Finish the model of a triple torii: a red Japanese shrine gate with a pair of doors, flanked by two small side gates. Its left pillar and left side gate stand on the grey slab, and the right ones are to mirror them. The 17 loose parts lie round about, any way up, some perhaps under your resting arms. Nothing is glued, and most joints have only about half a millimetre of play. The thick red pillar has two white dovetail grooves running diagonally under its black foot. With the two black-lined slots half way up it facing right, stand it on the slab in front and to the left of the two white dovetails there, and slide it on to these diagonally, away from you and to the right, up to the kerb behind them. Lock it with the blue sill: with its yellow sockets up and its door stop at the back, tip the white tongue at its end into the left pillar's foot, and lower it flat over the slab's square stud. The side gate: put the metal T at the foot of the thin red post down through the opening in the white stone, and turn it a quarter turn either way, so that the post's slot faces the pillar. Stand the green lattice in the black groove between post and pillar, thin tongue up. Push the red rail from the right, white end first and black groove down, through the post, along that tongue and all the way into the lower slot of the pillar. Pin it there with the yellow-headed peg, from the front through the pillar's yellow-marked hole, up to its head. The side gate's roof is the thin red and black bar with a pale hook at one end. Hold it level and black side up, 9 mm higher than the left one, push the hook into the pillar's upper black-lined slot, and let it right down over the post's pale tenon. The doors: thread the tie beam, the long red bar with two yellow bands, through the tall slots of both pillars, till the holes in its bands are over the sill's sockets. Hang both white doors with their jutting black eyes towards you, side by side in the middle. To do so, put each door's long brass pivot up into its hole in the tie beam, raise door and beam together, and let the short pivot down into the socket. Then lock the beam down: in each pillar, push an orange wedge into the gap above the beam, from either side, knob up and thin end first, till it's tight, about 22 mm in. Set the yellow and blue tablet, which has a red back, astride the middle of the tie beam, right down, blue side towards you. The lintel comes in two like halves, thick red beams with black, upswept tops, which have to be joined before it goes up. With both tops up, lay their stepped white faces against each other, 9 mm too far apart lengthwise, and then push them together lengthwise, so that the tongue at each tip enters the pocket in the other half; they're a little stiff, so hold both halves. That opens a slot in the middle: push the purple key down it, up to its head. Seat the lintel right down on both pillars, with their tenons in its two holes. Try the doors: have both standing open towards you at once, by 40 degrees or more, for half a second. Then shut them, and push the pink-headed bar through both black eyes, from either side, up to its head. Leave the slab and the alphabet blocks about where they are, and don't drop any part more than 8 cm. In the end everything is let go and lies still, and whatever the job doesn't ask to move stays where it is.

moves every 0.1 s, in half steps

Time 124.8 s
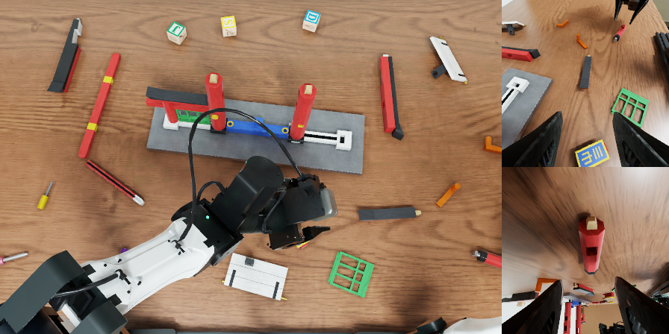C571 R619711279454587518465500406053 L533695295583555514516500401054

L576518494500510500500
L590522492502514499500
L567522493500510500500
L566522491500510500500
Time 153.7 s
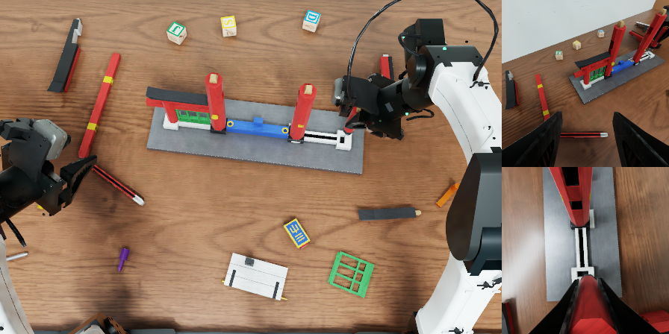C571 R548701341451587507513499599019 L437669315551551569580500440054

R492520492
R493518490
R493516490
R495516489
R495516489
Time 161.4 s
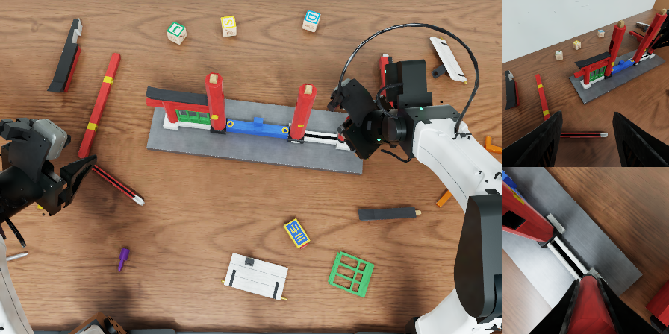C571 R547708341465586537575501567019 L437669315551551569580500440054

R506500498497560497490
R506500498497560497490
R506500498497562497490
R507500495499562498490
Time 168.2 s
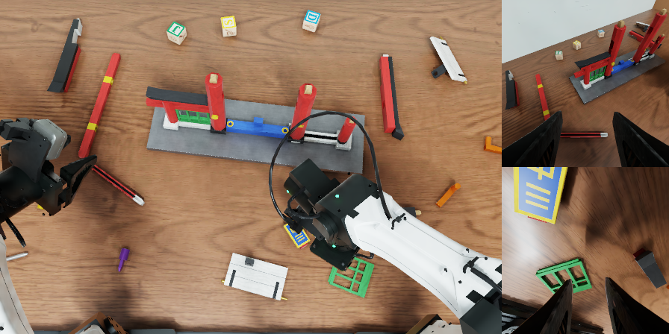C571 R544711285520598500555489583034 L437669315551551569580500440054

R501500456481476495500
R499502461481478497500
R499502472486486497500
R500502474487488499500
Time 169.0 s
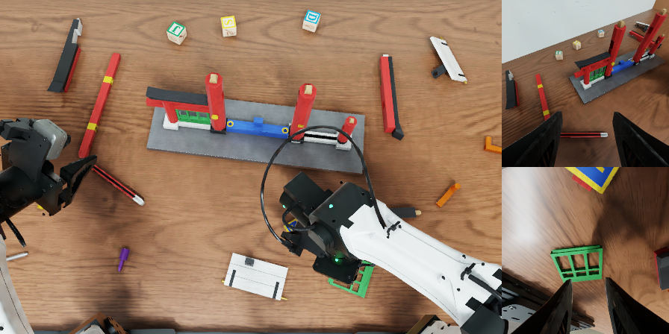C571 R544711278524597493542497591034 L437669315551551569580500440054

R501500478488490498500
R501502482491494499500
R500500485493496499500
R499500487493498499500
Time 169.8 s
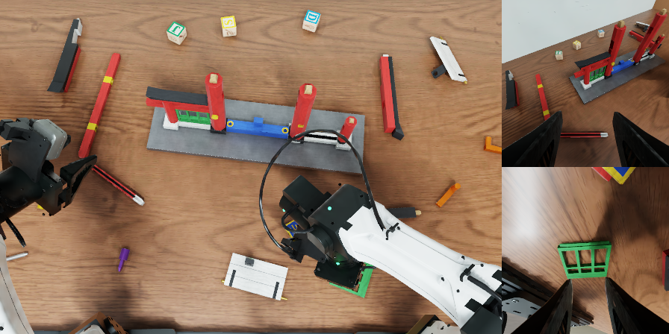C571 R544711276524597490539500592034 L437669315551551569580500440054

hold
hold
hold
hold
R502514504
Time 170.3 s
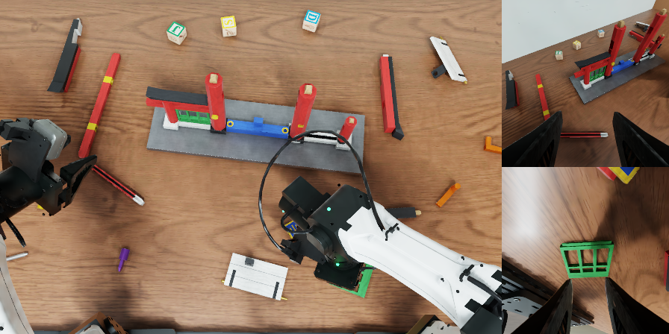C571 R544711276524596489539501592034 L437669315551551569580500440054

R505526502503502501500
R509538501
R515540496
R515532496
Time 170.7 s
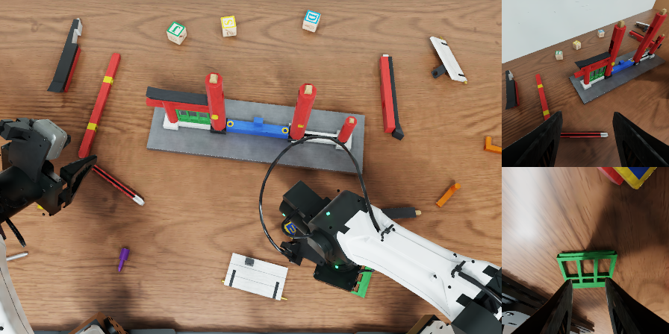C571 R544716276523597490538500592034 L437669315551551569580500440054

R514526496
R512524497
R514526498
R514524498
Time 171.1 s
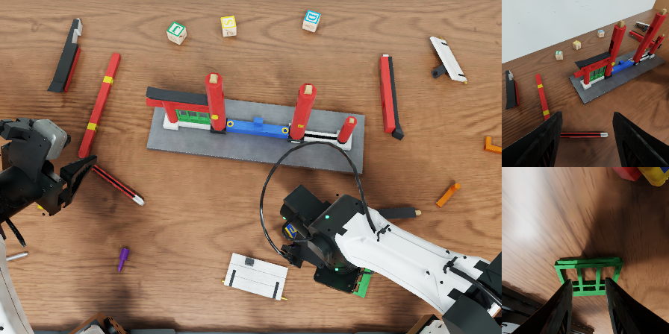C571 R545719275523597490538500593034 L437669315551551569580500440054

R514524498
R514524498
R514518498
R514512498
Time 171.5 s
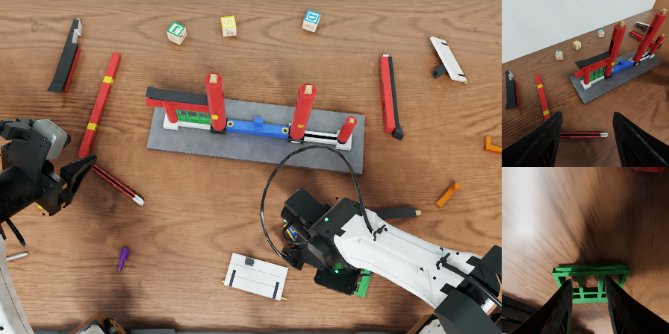C571 R545721275523597490538501593034 L437669315551551569580500440054

R512508502
R512508502
R510508502
R510508502
R509506501
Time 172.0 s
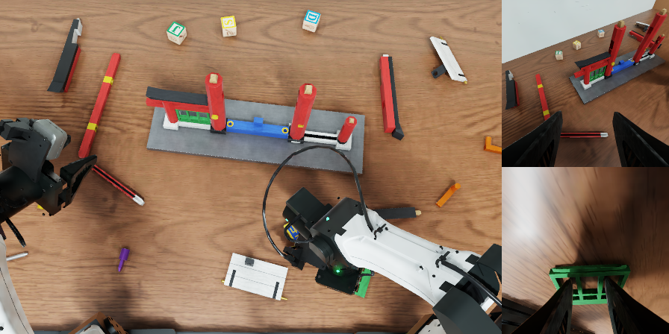C571 R546722275523597490539501592034 L437669315551551569580500440054

R507504501
R504502500
hold
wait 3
R502502499499500498476
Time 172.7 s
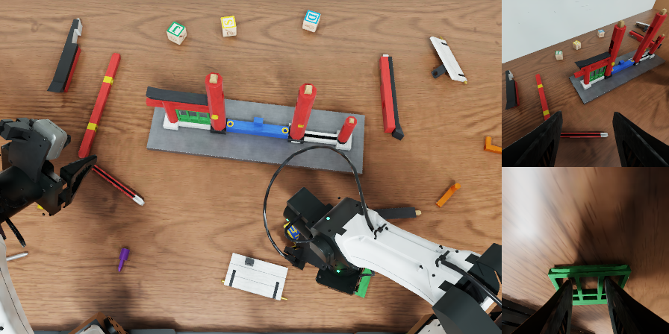C571 R546722275524597490539500592029 L437669315551551569580500440054

R503502501501500497476
R502502499499500498488
R501502497499500498488
R501502497499500498488
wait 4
R501486497
R502468499
R497438508505504502490
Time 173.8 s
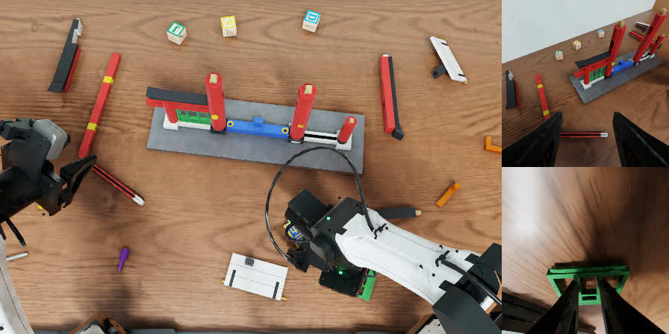C571 R549720272527595486539502592023 L437669315551551569580500440054

R484412529517506510490
R469406559535514522490
R468414572545522529490
R475430569546528526490
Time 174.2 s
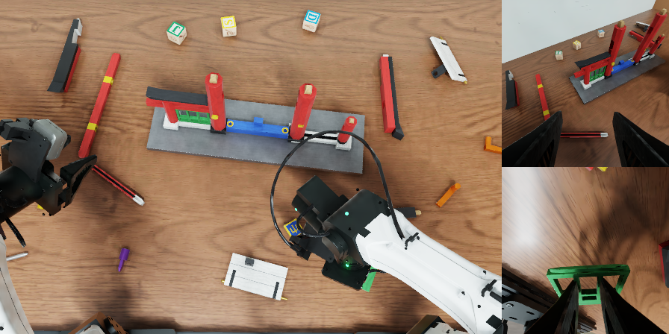C571 R547710278519598496545495589023 L437669315551551569580500440054

R479438568546530526490
R480444570548530525490
R482446569548532525490
R484450565547532523490
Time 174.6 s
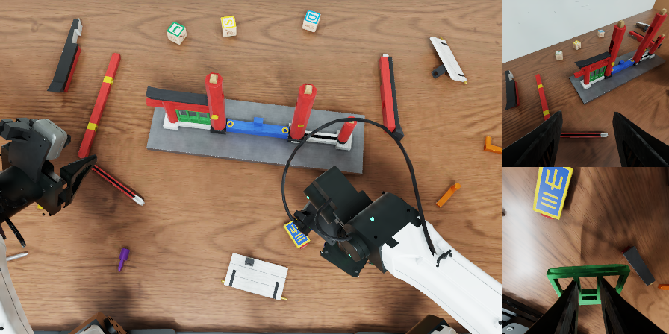C571 R543704287507599516558483580023 L437669315551551569580500440054

R491454560544532522490
R497462554543534523490
R500466550540534522490
R500468550540534522490
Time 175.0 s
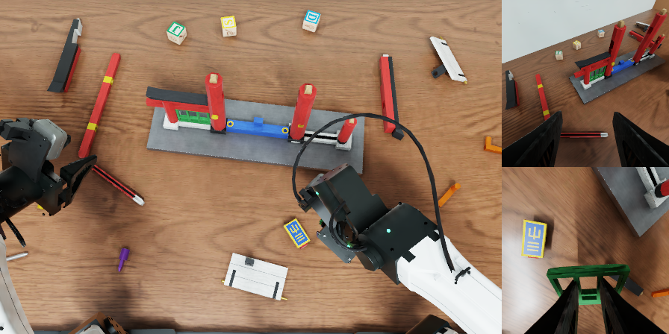C571 R541701296498593536571476566023 L437669315551551569580500440054

R500468550540534522490
R499470548540534522490
R499470548540534522490
R501472548541534524490
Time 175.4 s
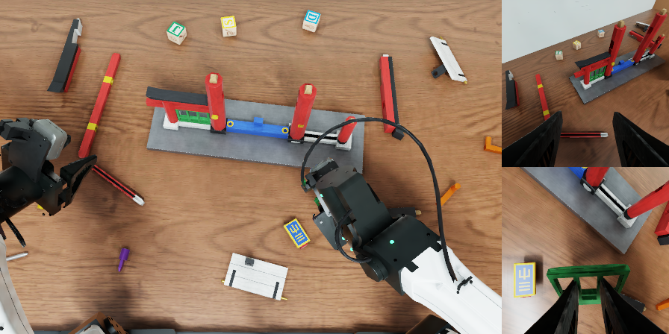C571 R539699304494583555582473550023 L437669315551551569580500440054

R503472547541534524490
R502474545541534524490
R502476545538534523490
R501480543538534523490
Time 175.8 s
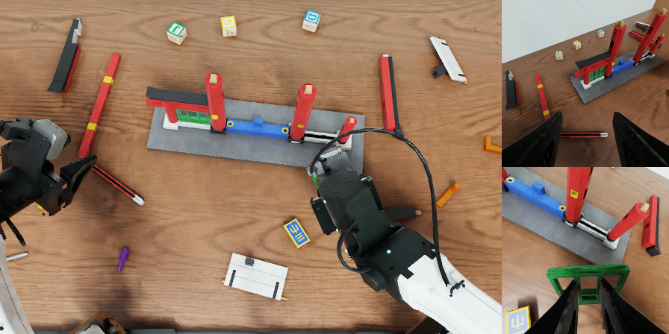C571 R538697313493568573592476531023 L437669315551551569580500440054

R501488543535534522490
R502496540535534520490
R502498540535534520490
R502500536533532521490
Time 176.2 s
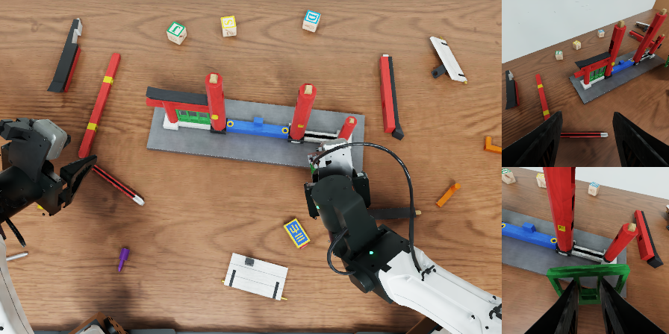C571 R536698321497550586598484513023 L437669315551551569580500440054

R503502533530532520490
R504504531528528519490
R504506529527526517490
R507508525521524513490
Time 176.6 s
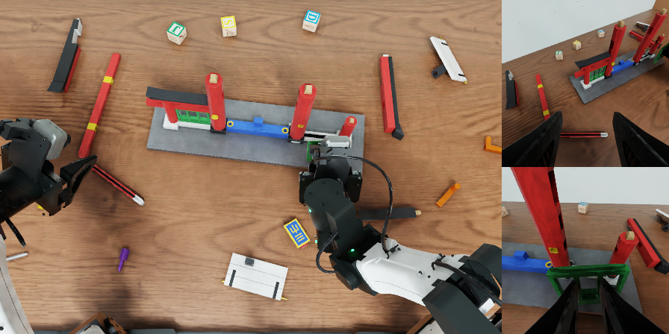C571 R536700328504536593600493498023 L437669315551551569580500440054

R508510523517522510490
R506504524515518511490
R502498525515514509490
R500490520512510508490
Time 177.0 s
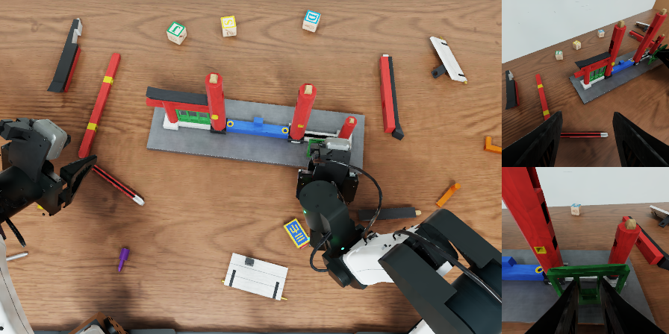C571 R537705330509531594600496492023 L437669315551551569580500440054

R497486523510510509490
R494482527510508509490
R493480529513508510490
R494478531513508510490
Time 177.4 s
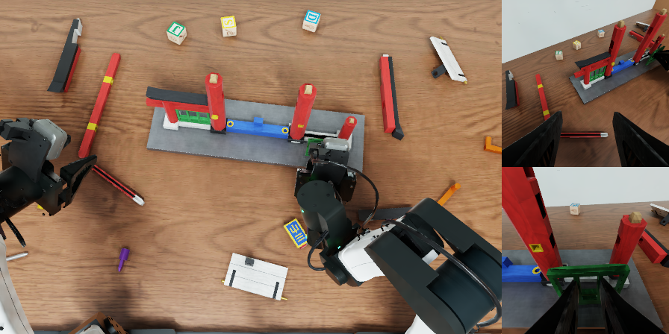C571 R537706331510530595599497490023 L437669315551551569580500440054

R496482532512508508490
R496482532510506509490
R497478528509506507490
R495474524509504507490
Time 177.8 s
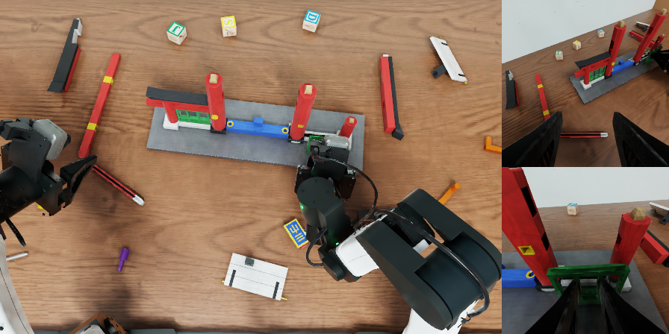C571 R538708333512530595599497489023 L437669315551551569580500440054

R492472521509504507490
R491474519509504507490
R491474519509504507490
R491474519509504507490
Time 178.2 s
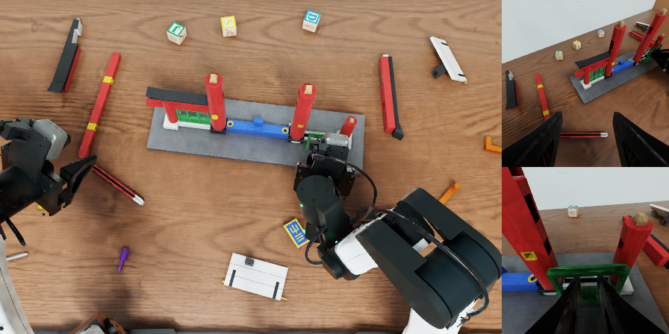C571 R537706334512528595599499488023 L437669315551551569580500440054

R495478513507502506490
R499486507504502505490
R500490504
R500490504
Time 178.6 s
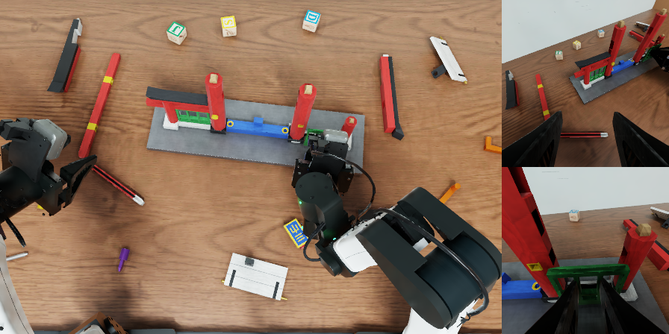C571 R536705335512527596599500488023 L437669315551551569580500440054

R501492502
R500494500
R500494500
R500496500
R500496500
R500496500
R500496500
R500496500
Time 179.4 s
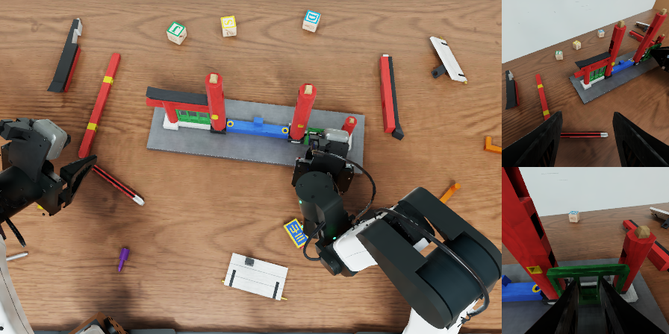C571 R537705336512526596599501487023 L437669315551551569580500440054

hold
hold
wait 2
R501498506
R501498513501500497490
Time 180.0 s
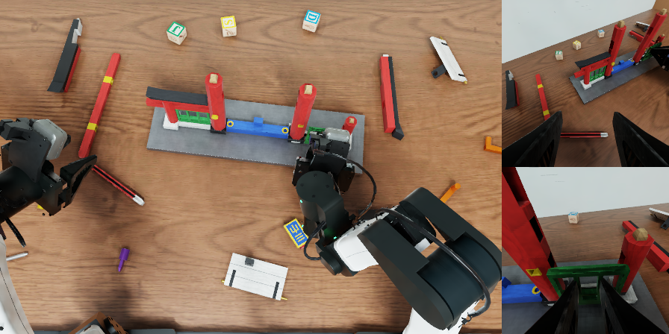C571 R537704336513526596599501486023 L437669315551551569580500440054

R500496515
R497498519
R495502519
R494506516
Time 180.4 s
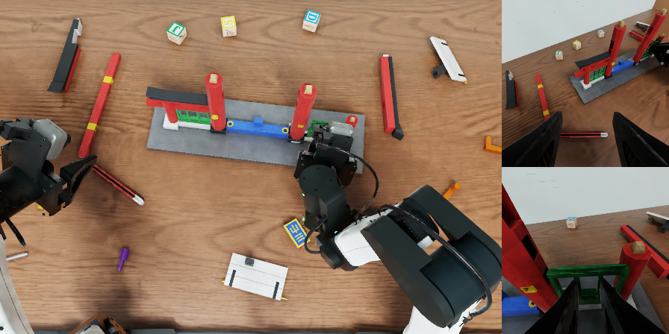C571 R538702339514524596599503485023 L437669315551551569580500440054

R493512514496496495490
R494518511496496495490
R495520509494496496490
R495524504493494494490
